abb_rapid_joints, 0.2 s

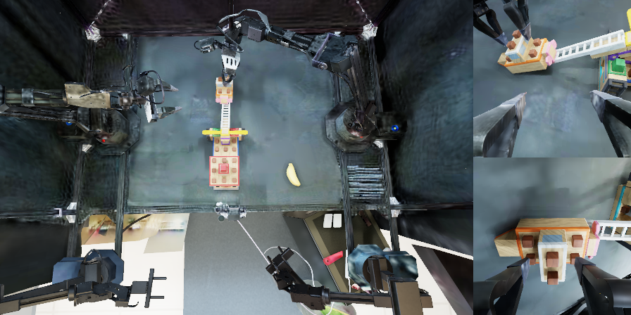R joints -32 35 -21 31 76 -33, 175 27 89, -41 28 -87, -90 4 44, 53. L joints 8 -48 69 37 8 -39, 57 189 178, 19 -87 -46, -98 -22 0, 60. Camera -310 -5 1035, 19 -1 -98, -1 -100 1
T_ROB_R: MoveAbsJ [-32.0,34.7,-20.5,31.1,75.7,-33.2], vmax, fine, tool0;
T_ROB_R: g_MoveTo 52.8;
T_ROB_L: MoveAbsJ [7.9,-48.2,69.2,36.9,7.8,-39.3], vmax, fine, tool0;
T_ROB_L: g_MoveTo 60.2;

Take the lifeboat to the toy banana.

T_ROB_R: MoveAbsJ [-31.4,34.7,-19.8,32.2,74.1,-34.2], vmax, fine, tool0;
T_ROB_R: g_MoveTo 54.2;
T_ROB_L: MoveAbsJ [7.7,-47.6,69.3,36.7,8.2,-39.4], vmax, fine, tool0;
T_ROB_L: g_MoveTo 59.8;
